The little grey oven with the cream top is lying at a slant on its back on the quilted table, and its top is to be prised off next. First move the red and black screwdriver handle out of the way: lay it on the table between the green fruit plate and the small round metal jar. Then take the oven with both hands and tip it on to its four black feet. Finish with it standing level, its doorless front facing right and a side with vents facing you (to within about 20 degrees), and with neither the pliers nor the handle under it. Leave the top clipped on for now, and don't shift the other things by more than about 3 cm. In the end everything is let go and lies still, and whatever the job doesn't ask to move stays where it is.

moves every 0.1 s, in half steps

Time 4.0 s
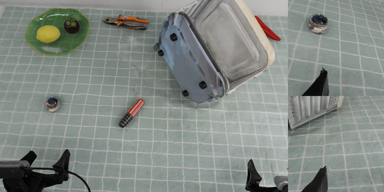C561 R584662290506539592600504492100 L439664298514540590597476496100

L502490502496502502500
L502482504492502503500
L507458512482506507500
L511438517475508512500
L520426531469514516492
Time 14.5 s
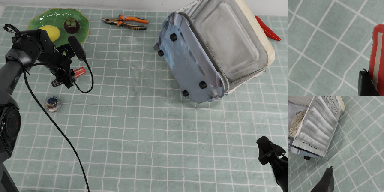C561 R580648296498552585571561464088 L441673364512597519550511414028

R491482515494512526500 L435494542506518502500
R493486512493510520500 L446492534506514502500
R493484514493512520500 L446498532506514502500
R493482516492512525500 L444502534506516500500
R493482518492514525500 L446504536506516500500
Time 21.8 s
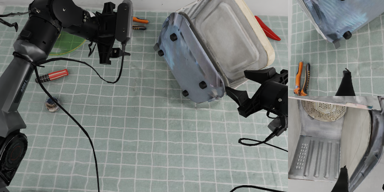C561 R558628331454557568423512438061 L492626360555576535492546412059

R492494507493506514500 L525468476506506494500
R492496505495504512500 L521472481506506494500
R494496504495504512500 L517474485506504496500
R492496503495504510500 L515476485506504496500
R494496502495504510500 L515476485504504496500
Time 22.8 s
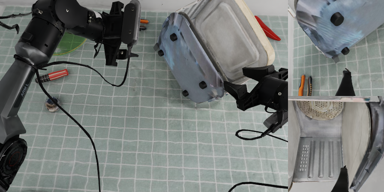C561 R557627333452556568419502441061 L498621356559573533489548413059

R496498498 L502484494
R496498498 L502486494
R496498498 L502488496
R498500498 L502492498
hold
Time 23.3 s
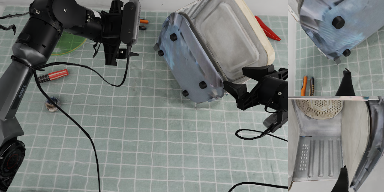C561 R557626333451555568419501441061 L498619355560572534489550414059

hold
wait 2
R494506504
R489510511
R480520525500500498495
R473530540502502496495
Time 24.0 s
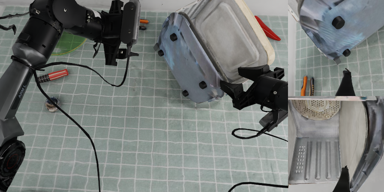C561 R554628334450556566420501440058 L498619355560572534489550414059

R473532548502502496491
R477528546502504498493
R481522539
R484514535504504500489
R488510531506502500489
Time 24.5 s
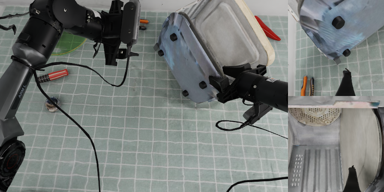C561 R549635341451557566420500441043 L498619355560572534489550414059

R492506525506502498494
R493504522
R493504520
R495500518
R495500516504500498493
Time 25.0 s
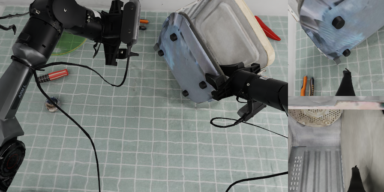C561 R548637344451557566419500441038 L498619355560572534489550414059

R495500518504500498493
R497500516
R499498512
R501496508
R501494508
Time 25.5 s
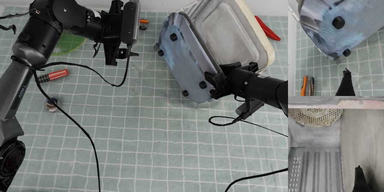C561 R547638345451557566420500440033 L498619355560572534489550414059

R501496508
R501496508
R502496506
R502496504
hold
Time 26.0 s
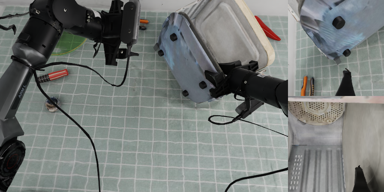C561 R547637346452556567419502441033 L498619355560572534489550414059

hold
hold
hold
R500502500500500500473
R500500500500500500473
R500502500500500500484
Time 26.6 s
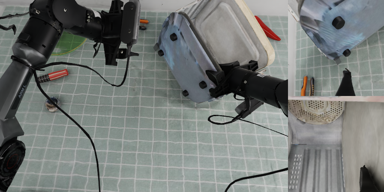C561 R547637346452556567420502441023 L498619355560572534489550414059

R500502500500500500483
R500502500500500500483
R500498504500494496490
R503494510497488492490
R501490516497480484490
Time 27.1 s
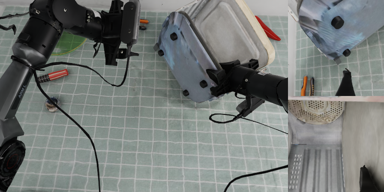C561 R547636347451557565421501439023 L498619355560572534489550414059

R499486520497472478490
R499486520498466474490
R497486522498464472490
R495488518500464470490
R493488516502464470490
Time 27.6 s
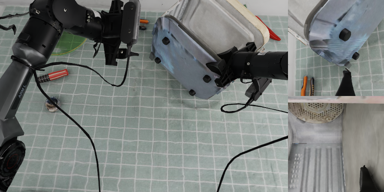C561 R546634350447567552436508424023 L498619355560572534489550414059

R493492510504464470490
R492494507506464470490
R490496501510464469490
R490498499512464471490
R492500497512468473490
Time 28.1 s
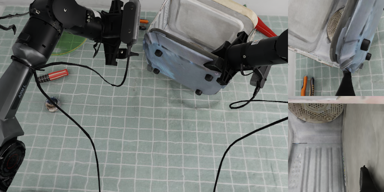C561 R545634350449576541457519411023 L498619355560572534489550414059

R494500496512472475490
R496500496513476479490
R497502492511478481490
R500502494509484485490
R502500498507490490490
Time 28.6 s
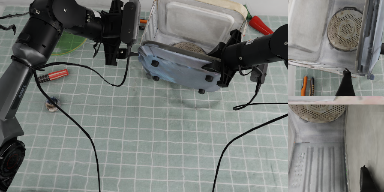C561 R543634349451579538471526408023 L498619355560572534489550414059

R504500500506494494490
R506498502504496494490
R506498502504496496490
R504498502504496496490
R504498502
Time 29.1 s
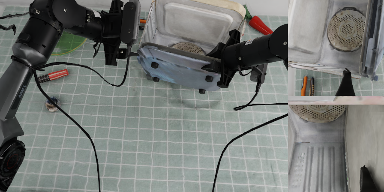C561 R543634349451579537473527408023 L498619355560572534489550414059

hold
hold
hold
hold
hold
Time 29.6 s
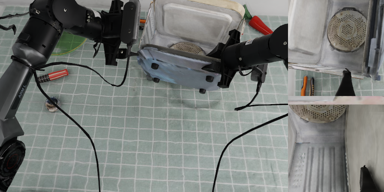C561 R543634349451579537474528407023 L498619355560572534489550414059

hold
hold
L502510500498500496500
L504518500495502492500
L512538503493504488500
L516552505491506485500
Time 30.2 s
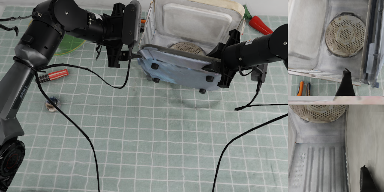C561 R543634349452579537474528407023 L500622355564570532491548413059

L523554513495504488500
L527552516496502494500
L527548518
L525546514496502500489
L523540511496502500489
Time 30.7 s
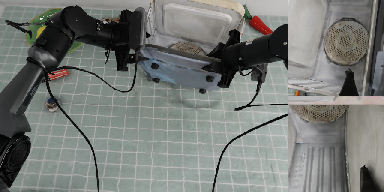C561 R543634349452579537474528407023 L505628358568567531493547412052

L519536509498502502493
L516534505
L514532505
L510530503
L508530503496502502493
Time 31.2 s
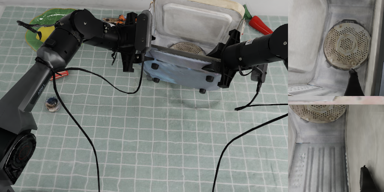C561 R543634349452579537474528407023 L508631359568566531493548412046

L510530505496502502493
L508528503
L506524502
L502518502
L502516500
L502516500
L502516500
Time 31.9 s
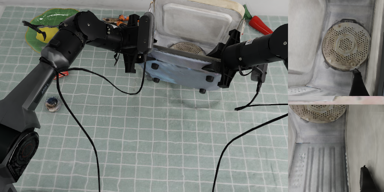C561 R543634349452579537474528407023 L509633359568567530493547412041

L500514500
L500510500
L500506498
hold
hold
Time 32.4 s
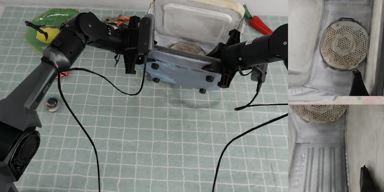C561 R543634349452579537474528407023 L509635359568568529492546412041

hold
hold
hold
R504502496502498496490 L503502488502498500472
R509506491501494492490 L505506478502494500472
R515510487503494480490 L510506465498496500480
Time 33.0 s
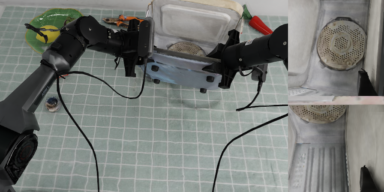C561 R543635348452580536479530407023 L508636357567568530493545411030

R523512482500498470490 L516504461494498500480
R529514482500502462490 L521502461492502499480
R533514482499504456490 L523502458490504499481
R537514482499506456490 L525500458490504497481
R539514481501506454490 L527500456490506495481
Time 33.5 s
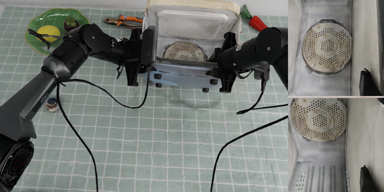C561 R546637346472588537490536407023 L510638351566570525493540408024

R545518479505504456490 L535504450495502492482
R550522475507500457490 L538506443501498488490
R556530470512496467490 L546510435511494483490
R562534464514490471490 L553516424517492479490
R555528458515492477490 L547512425517496479490
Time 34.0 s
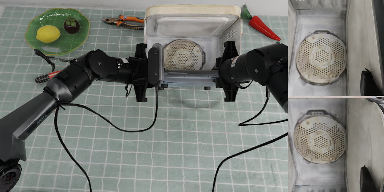C561 R551641344488587547501548412023 L515641343569563536501548412023

R549520453513498479490 L539506427517500481490
R539496455507504482490 L532484440509506485490
R538474461501508482490 L529462448505508490490
R536458466499510482490 L525444456501510492490
R530446470501508484490 L521432461503512492490
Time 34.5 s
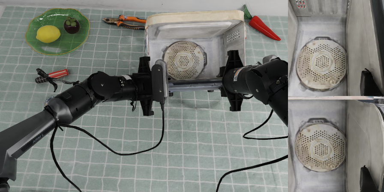C561 R555641339495586550506551414023 L519642337572557540506551414023

R526436474503504484490 L516422467508512493490
R521428483509502483490 L510412475512510493490
R517418491513498485490 L509402481516510495490
R516410499519496485490 L505394488522510495490
R513414509523494488490 L502398496528508496490
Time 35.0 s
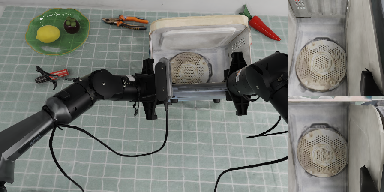C561 R557638333503591542506542410023 L521639331574560531506540409023

R509422517526494492490 L498404504534508496490
R507428522528492494490 L499410510538508496490
R506428526530492494490 L497410514540508497490
R506430526530492496490 L497410516542508497490
R506430526530492496490 L497410516542508497490
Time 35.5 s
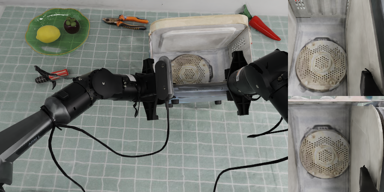C561 R557636333505590543507543410024 L521637331574560531506539408023

R506436524528494496490 L497420514540510497490
R505450520522494497490 L499432512536510498490
R505468516516494497490 L499452508528508500490
R505488510508496497490 L498472504518506501490
R504504504 L500488500510504501490
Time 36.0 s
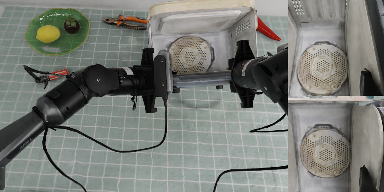C561 R557627336504584554510554416024 L521629333576554537505552415024

R504510500 L500496496506504502490
R506512500 L502498496
R506512500 L502498496
R504512498
R504510498
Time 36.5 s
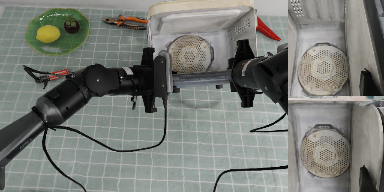C561 R557627336503584555510554416024 L521629333576554537504553415025

R504510498
R504510498
R504510498
R504508498
R504506500
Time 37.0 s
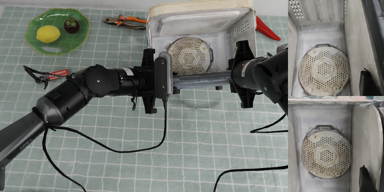C561 R557628336504584554511553416024 L521629332576554536503553415025

R502504500
L498496502
L498496502
L498496502
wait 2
R489504511502494498490 L488500495502486498490
R475506524506488498490 L475502490504474498490
R457508541510478497490 L463502490506460498490
R445506556510472499490 L456500495508454497490
R436502564512470499490 L454498503508456497490
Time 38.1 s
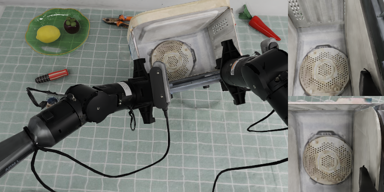C561 R550631340498583555526554420025 L515631329566556550518553417025

R457494551510482503490 L468492508510466495490
R457488553512482503490 L469490510512466495490
R477484540510492505490 L483486511514478495490
R467484546510488505490 L477486514514474495490
R453488553509484507490 L467488516512470497490
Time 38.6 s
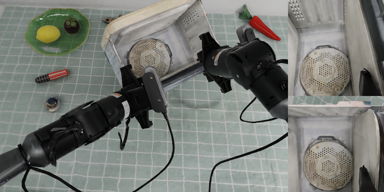C561 R540631348489581558543556430025 L508631329552555565535556425025

R461492545505488508490 L471490514510474495490
R453496549505486510490 L467492516510470497490
R445498552505482510490 L463492514510468497490
R457496545505488510490 L471490514510474497490
R447498548507486512490 L467488514512470499490
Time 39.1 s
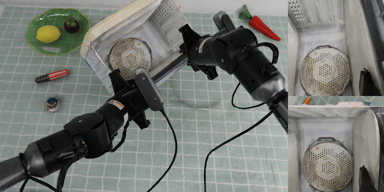C561 R529631355480580557557557440025 L502632331539553575550557434026

R439496552507484512490 L463486514512468501490
R451494547507488512490 L469484514512472501490
R443496552507486514490 L467484518512470503490
R435498554507484514490 L465484518514468503490
R449496549507488514490 L473482518514472503490
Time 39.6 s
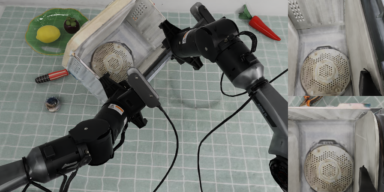C561 R517632361470579554567557453025 L495633331524553581562556445026

R441496554509484515490 L473482518516468505490
R436496556511482515490 L473482520518466507490
R447492552509486517490 L479480519518472507490
R437494554511484519490 L477480520519468509490
R430496557511478519490 L477480520521464511490
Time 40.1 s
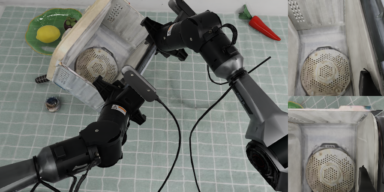C561 R506633366461577550575558469026 L491634332508554584572555458026

R441494550511484519490 L485480519521472511490
R449516545512486523490 L497500514521474515490
R459534543514486525490 L509520513523476517490
R486542537516494525490 L529530510523484517490
R510544529514502527490 L542532505523494517490
